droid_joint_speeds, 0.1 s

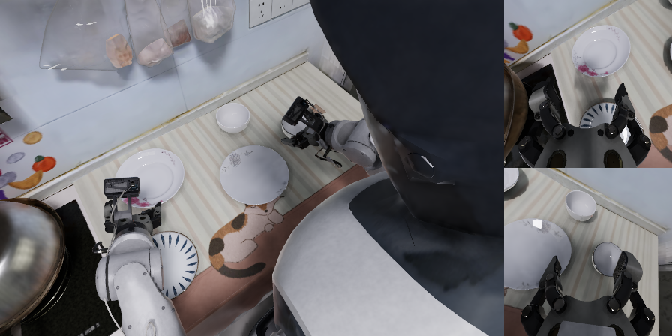R joints -98 -72 90 -129 -85 -12 50, 438 -234 142, 85 15 -51, 32 -91 27, 100. L joints 91 -75 -92 -122 80 -18 -52, 464 247 144, 82 -18 -55, -36 -91 -23, 101. Camera 44 193 815, 44 -31 -84, -58 -81 0

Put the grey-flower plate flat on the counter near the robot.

[-0.28, 0.31, -0.10, -0.05, -0.37, -0.18, -0.44, 0.29, 0.05, 0.33, 0.10, 0.14, 0.27, -0.32, 0.54, 0.27]
